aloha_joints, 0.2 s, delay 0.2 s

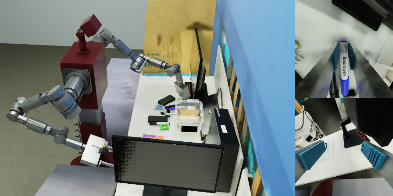R joints 32 -100 84 123 -24 3 -148, 227 -385 163, 93 0 -36, -12 -94 -32, 74. L joints -134 -83 131 -51 -28 68 -52, 589 326 23, 28 -7 -96, 40 -90 19, 17. Camera 503 -1498 1314, -9 82 -56, 99 10 0
[-2.333, -1.451, 2.292, -0.882, -0.494, 1.187, -0.904, 0.23, 0.566, -1.742, 1.464, 2.147, -0.419, 0.049, -2.580, 1.00]

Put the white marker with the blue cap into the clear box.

[-2.338, -1.439, 2.292, -0.940, -0.496, 1.238, -0.923, 0.00, 0.566, -1.742, 1.464, 2.147, -0.419, 0.049, -2.580, 1.00]
